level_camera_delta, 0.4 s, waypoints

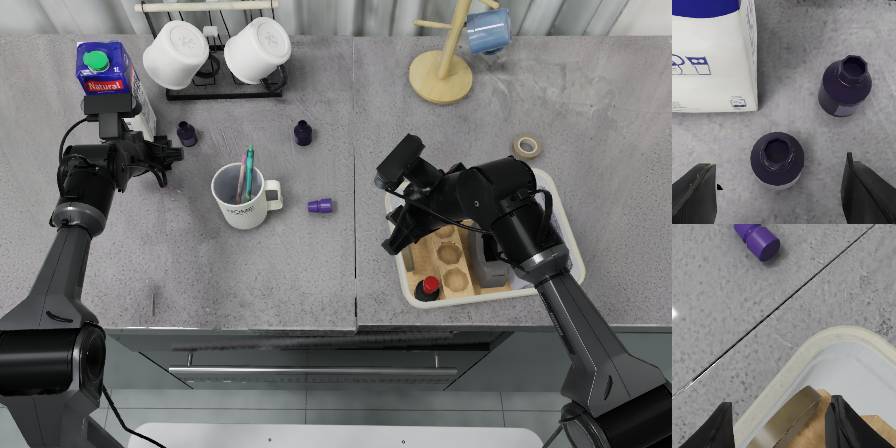R 101 688 356, -35 88 32, 64 -2 77, 37. L -312 752 502, -5 77 64, 100 0 8, 51. Camera 849, 1 90 44, 100 -1 0

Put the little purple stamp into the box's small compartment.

R459489541516469500501 L500500500500500500499
